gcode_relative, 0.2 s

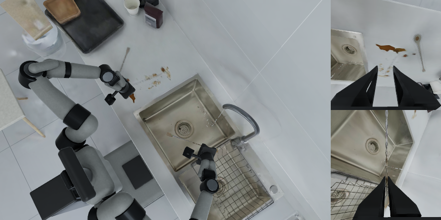R 467 -121 269, 34 57 -75, 62 46 63, 6. L 300 318 271, 22 3 -98, -16 99 0, 36. Camera 223 -163 1567, 14 22 -97, 85 -53 0

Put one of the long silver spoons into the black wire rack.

T1 G91 G1 X10.6 Y-51.2 Z-3.2 A-1.9 B2.4 C-7.3 S0.0
T2 G91 G1 X-2.6 Y45.2 Z-10.9 A0.2 B-0.1 C8.8 S42.0
